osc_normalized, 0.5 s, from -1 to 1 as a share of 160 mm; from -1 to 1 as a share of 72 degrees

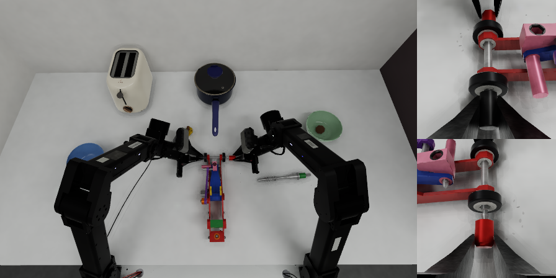R 371 -93 18, -8 71 -70, 99 -2 -14, 17. L 371 39 20, 0 -84 -55, -100 0 0, 14. Camera 56 -1 805, 44 1 -90, 0 -100 -1

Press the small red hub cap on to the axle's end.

[0.006, -0.001, -0.005, 0.000, -0.003, 0.000, 1.00, 0.000, 0.000, 0.000, 0.000, 0.000, 0.000, 1.00]
